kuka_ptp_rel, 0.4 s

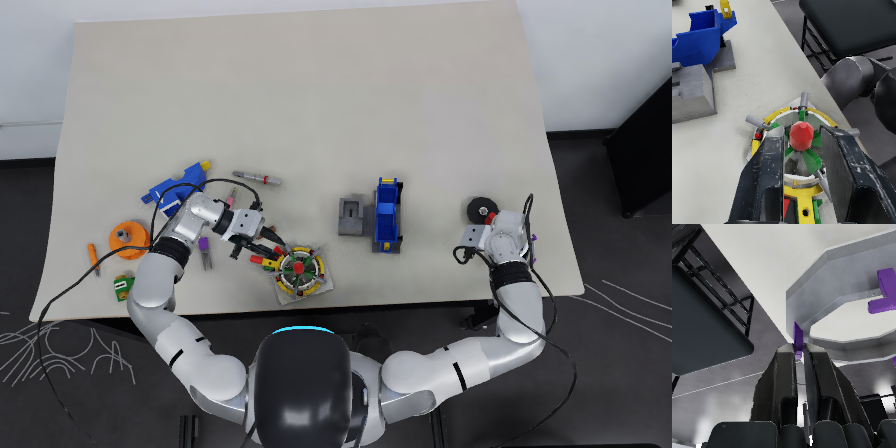R joints -64 -84 77 14 -2 28 82, 240 -385 101, -13 -31 -94, 92 -40 1, 5. L joints -74 58 -88 30 -65 -19 -83, 271 79 129, -29 -80 -52, -94 34 1, 19. Camera -10 -36 1051, 34 0 -94, -1 -100 -1

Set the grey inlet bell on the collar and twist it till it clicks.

R: PTP_REL {A1 0.23, A2 -15.52, A3 -9.46, A4 -16.56, A5 28.34, A6 -3.33, A7 -5.23}
R: GRIP(0.0)
L: PTP_REL {A1 -1.24, A2 7.44, A3 2.35, A4 -7.07, A5 -9.66, A6 8.15, A7 1.88}
L: GRIP(19.4)
